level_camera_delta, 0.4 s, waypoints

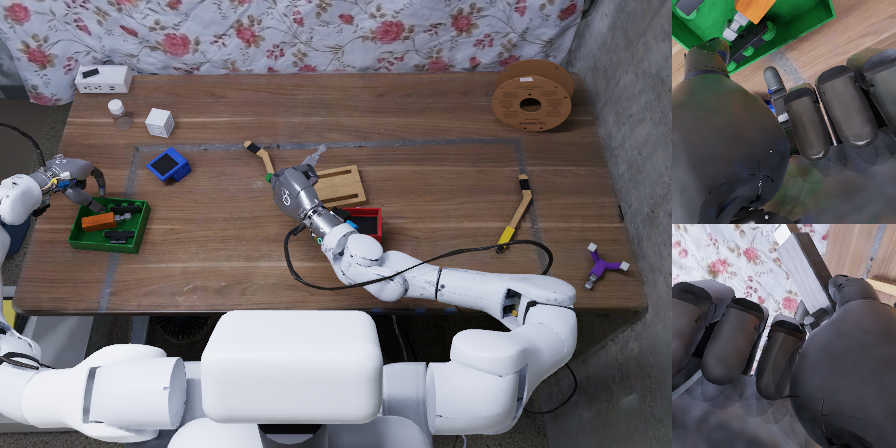R -84 1050 720, 17 43 89, 73 55 -40, 19, tips -51 -149 233, -50 -178 233, -23 -145 131, -4 -146 130, 13 -153 123. L -555 1143 715, 9 99 -11, -21 13 97, 37, tips -62 149 219, -62 196 218, -29 158 121, -10 158 117, 5 162 110. Camera 1252, 0 87 50, 100 0 0

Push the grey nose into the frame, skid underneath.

R500500500500500500481t500500500i500500500l500500500 L643417528469490478503i500499500r500500500
